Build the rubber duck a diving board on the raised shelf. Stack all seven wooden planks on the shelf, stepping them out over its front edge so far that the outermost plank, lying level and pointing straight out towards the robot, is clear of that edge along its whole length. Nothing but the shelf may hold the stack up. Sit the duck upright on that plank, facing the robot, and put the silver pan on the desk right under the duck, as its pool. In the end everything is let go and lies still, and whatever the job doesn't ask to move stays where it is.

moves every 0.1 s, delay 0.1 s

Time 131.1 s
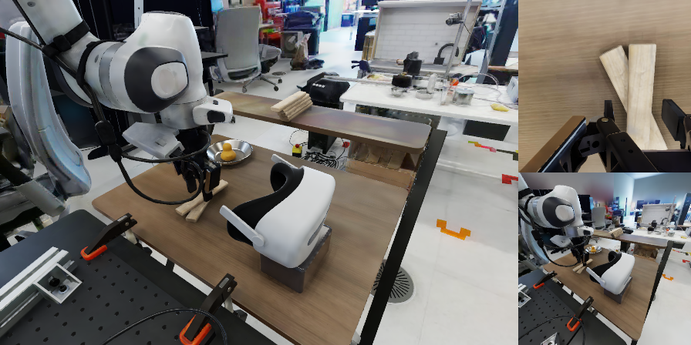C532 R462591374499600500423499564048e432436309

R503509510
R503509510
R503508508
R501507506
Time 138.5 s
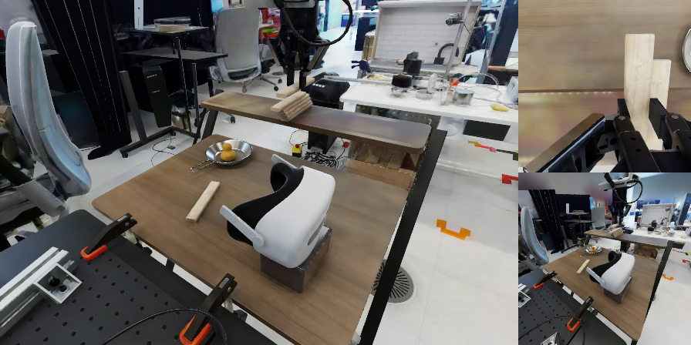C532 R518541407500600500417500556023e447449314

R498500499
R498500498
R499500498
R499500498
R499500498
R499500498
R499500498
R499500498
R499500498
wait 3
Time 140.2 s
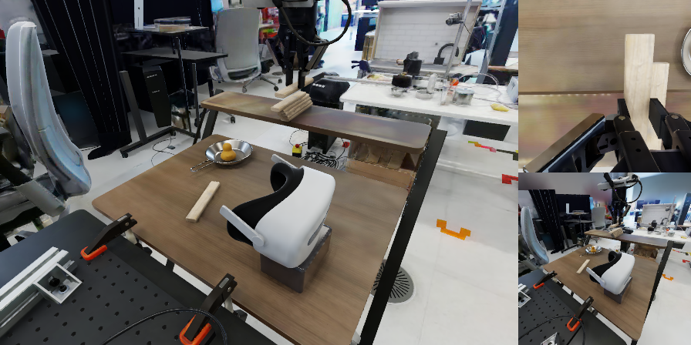C532 R517541407499600499417500556023e447449313

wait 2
R497503505
R493505508
R489509512
R487512514
R488513514
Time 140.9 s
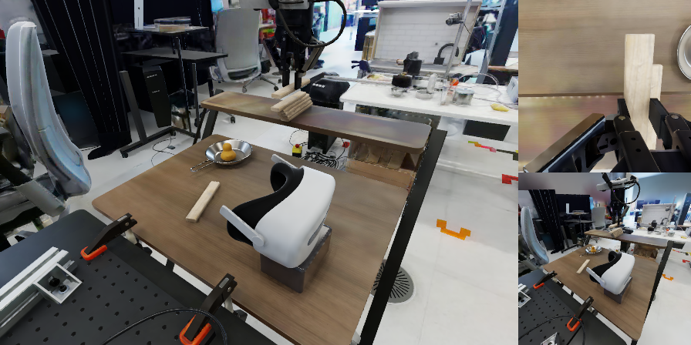C532 R515542408498600500417499556023e446449313

R492512513
R496513511
R499514509
R501515508
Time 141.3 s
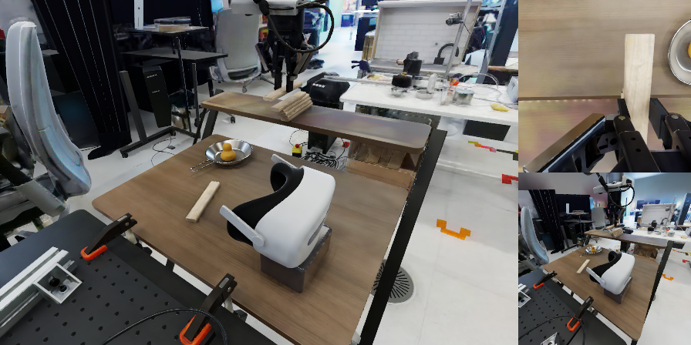C532 R511544410498600500417499556023e445449314

R501516508
R502514508
R502513508
R503512508
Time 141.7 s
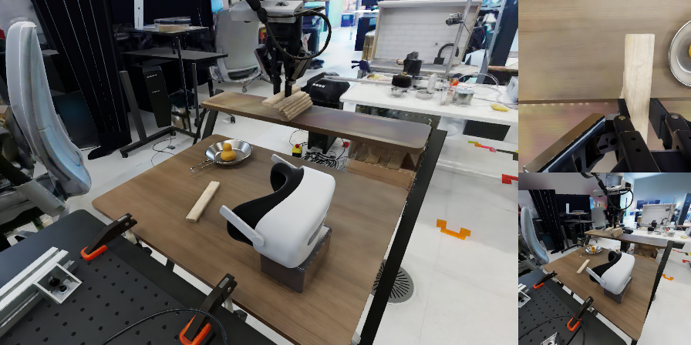C532 R510547410498600500417499556023e445449315

R503510507
R503509507
R503507507
R503506507
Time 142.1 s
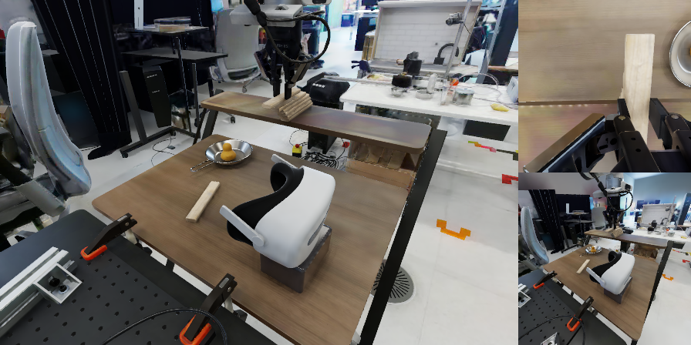C532 R510548410498600500417499556023e445450315

R503506507
R503506507
R503506506
R504504504
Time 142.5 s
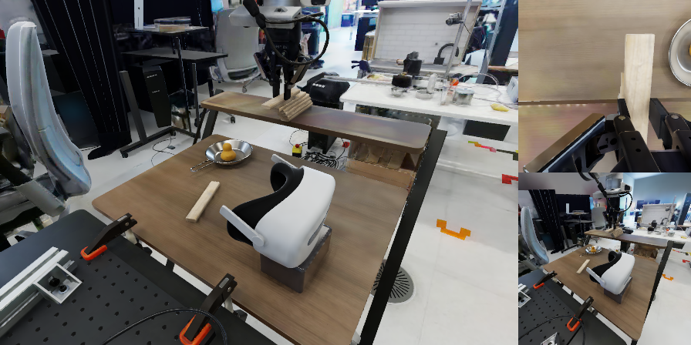C532 R510549411498600500418499557023e445450315

R505502503
R506499502
R505498501
R503498500
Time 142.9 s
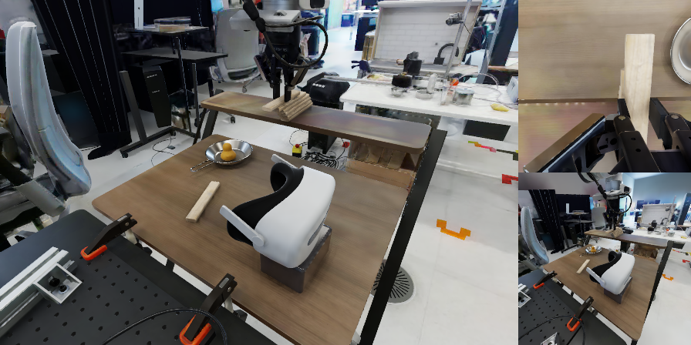C532 R510550412499600500418500557023e445451316

hold
hold
R498500499
R498500498
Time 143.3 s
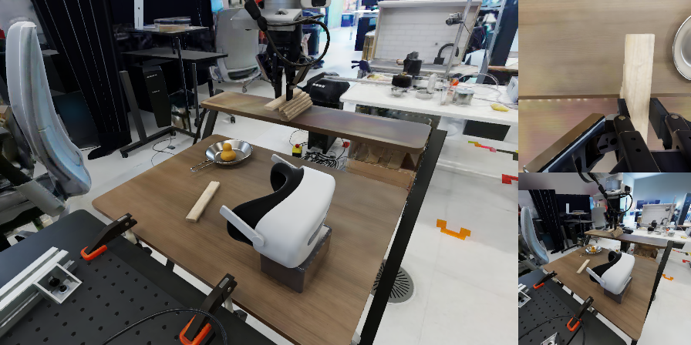C532 R511550412500600500418500557023e446451317

R499500498
R499500498
R499500498
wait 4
R500499500500499500524
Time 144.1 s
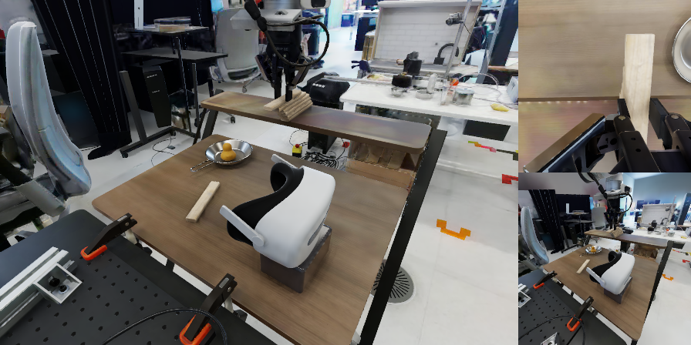C532 R511550412500600500418500557023e445452317

R500499500500499500524
R500500500500499500524
R500500500500499500517
R499500500500500500508
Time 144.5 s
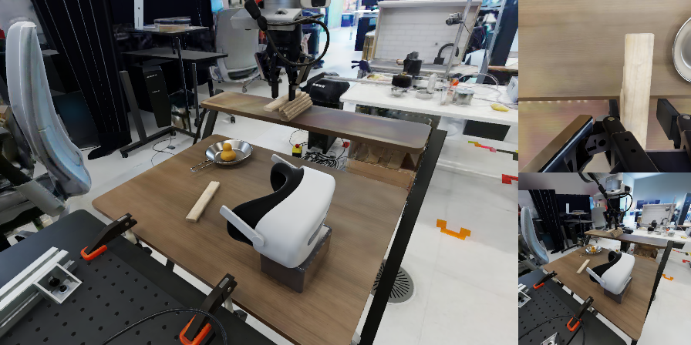C532 R511550412500600500418500557043e445452317

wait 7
R500491499
R499482499
R481471491500497500500
R462463483500494500500
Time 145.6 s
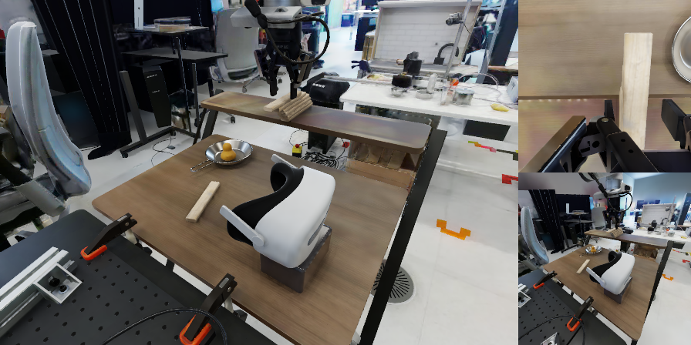C532 R511548412500600499417500556047e445450316

R437471472500489500500
R419481461500485500500
R413501451500483500500
R414518444501481499500
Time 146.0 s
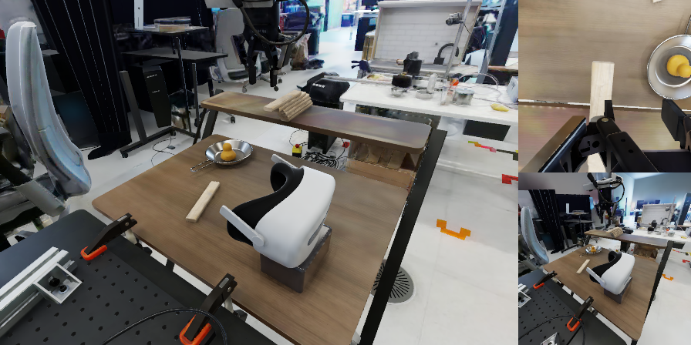C532 R496541409499600499412500548047e438441311

R426538439502481499500
R437552437502481499500
R452561439502486499500
R463565444502490499500
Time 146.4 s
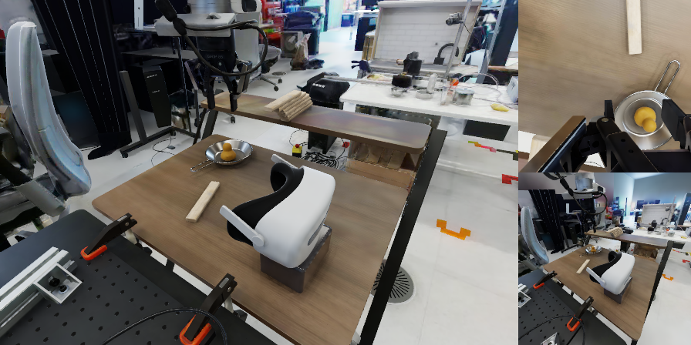C532 R475552395499600498405499531047e430431303

R472561453503494499500
R477555460503497498500
R484543471503498498500
R488534478503499499500
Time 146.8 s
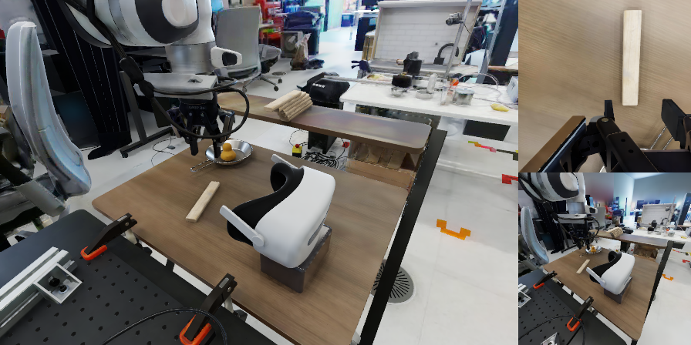C532 R466572381499600497403500525047e429430302

R494522487503500499500
R497513492503500499500
R500506496503501498500
R501502498503501498500
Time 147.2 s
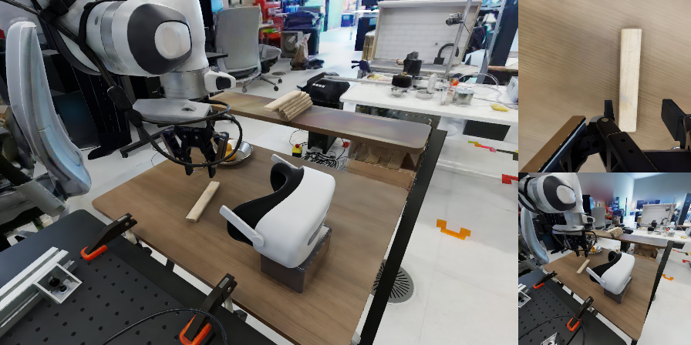C532 R464579377499600498403499524047e431431304

R501500499502501498500
hold
hold
hold
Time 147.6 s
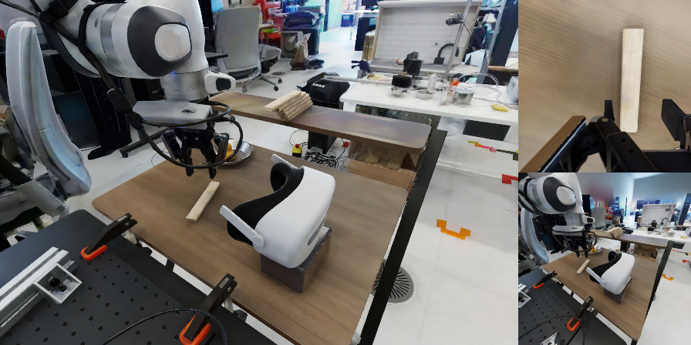C532 R464580377499600498403500524047e431432304

R499499498
R499499498
R499498499
R500497499
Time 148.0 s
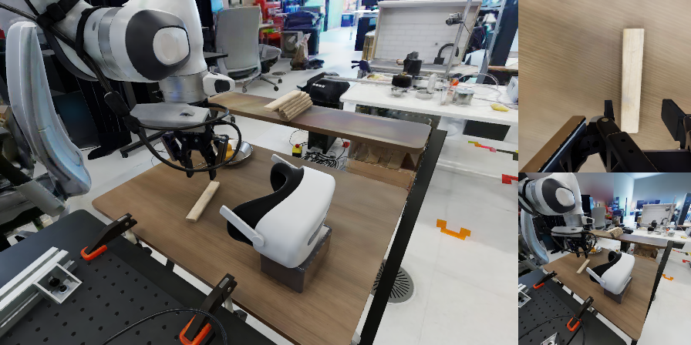C532 R464580377500600499403500525047e431432304

R500497500
R500497499
R499505499
R498513498
R498523498
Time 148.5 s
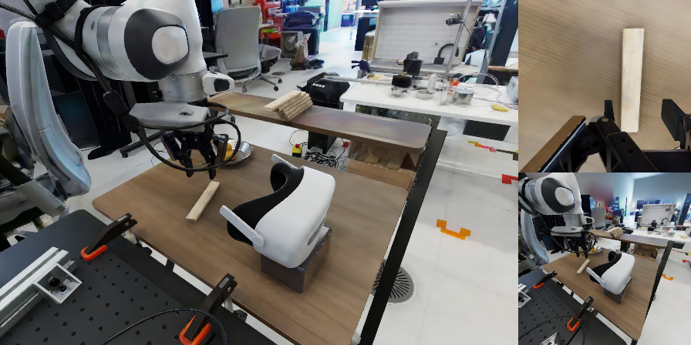C532 R464580376501600500403501525047e431432304

R498530499
R499533501
R499530503
R500527504
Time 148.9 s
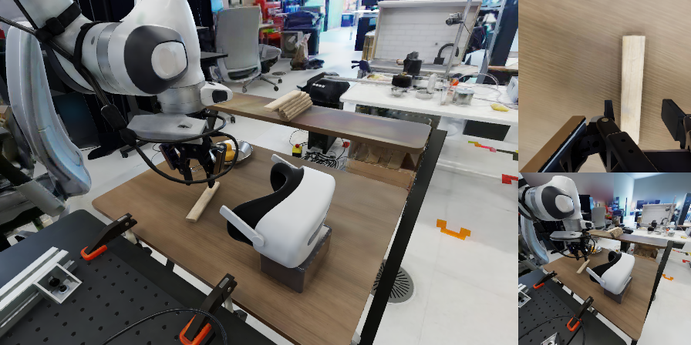C532 R463586375501600500403501525047e431433306

R502523505
R503520506
R503519507
R503518507
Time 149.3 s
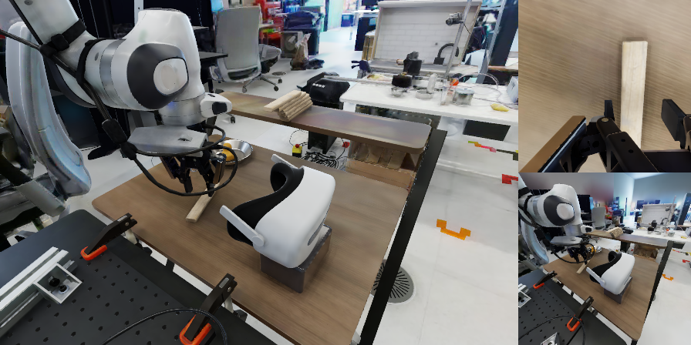C532 R462590374501600499403501525047e433436308

R503517508
R504517508
R504517508
R504515508
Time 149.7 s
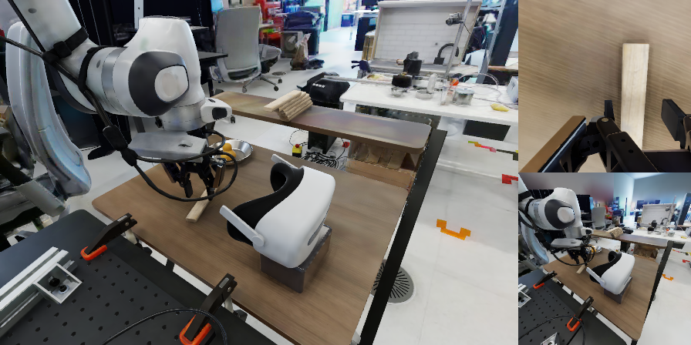C532 R462593374501600499403501525047e433437310

R504513508
R504511509
R504510509
R503508507
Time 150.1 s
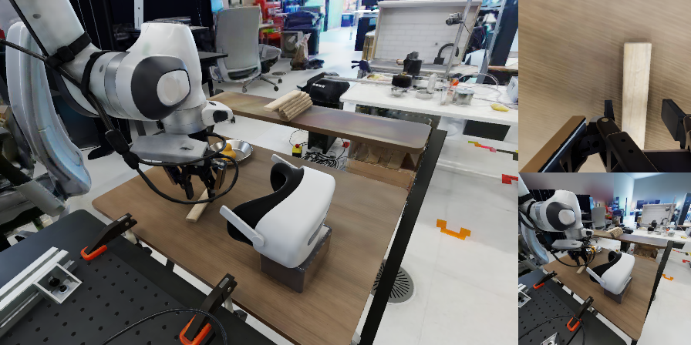C532 R462594374501600500403501525047e434438311

R502507505
R501504502
hold
hold
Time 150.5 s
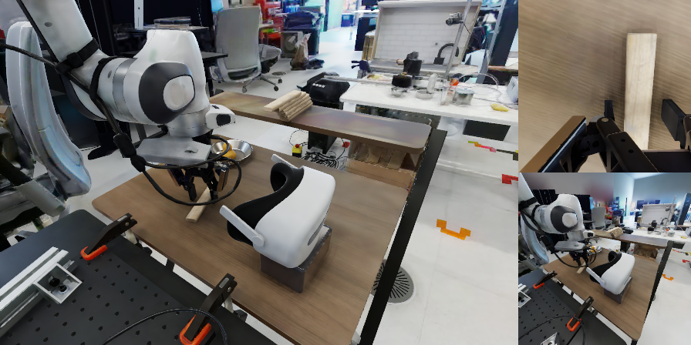C532 R463597376500600499403500525047e435440313

R500497499
R500497499
R499497499
R499497498
R499497498
R499497498
R499497498
R499497498
R499498498
R499498498
R499499497
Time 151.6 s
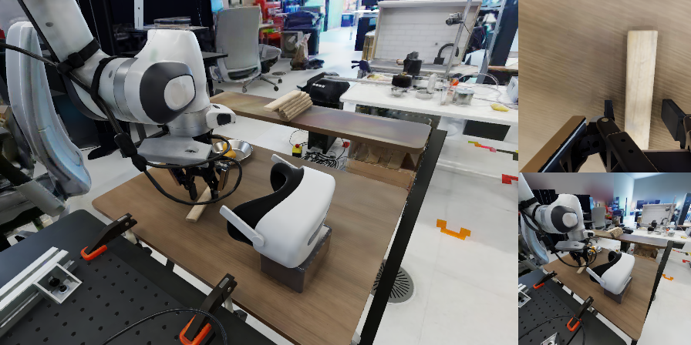C532 R463596377500600500403501525047e435441313

R499499497
R499500497
R499500498
hold
hold
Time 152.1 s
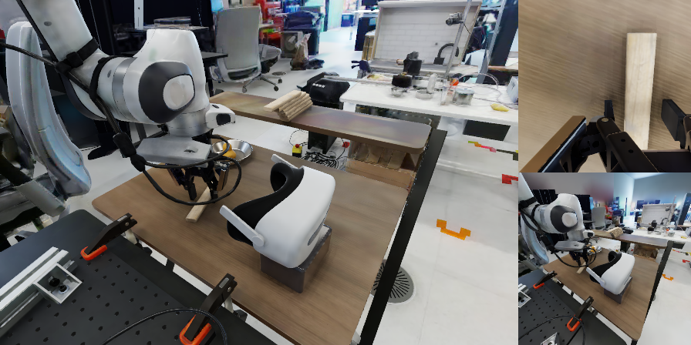C532 R463596376500600500403500525047e435440313

hold
hold
R500500500501500500460
R500500500501500500460
R500500500501500500460
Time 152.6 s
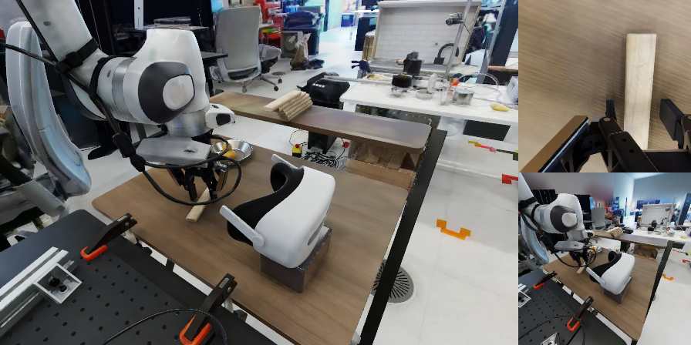C532 R463596376500600499403500525040e435440312

R500500500501500500465
R501500501501500500474
R501500501501500500476
R501500501501500500476
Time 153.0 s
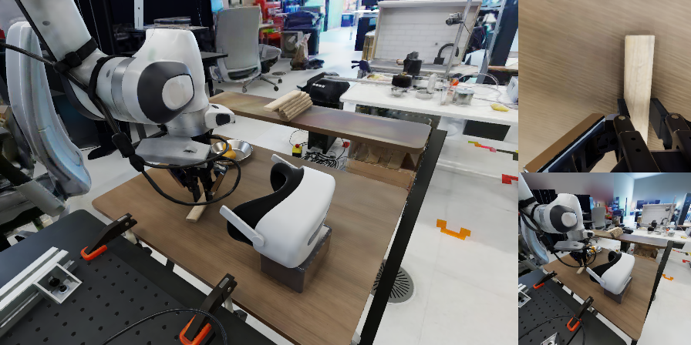C532 R463596376500600499403500525024e435440312

R501500501501500500476
hold
hold
hold
hold
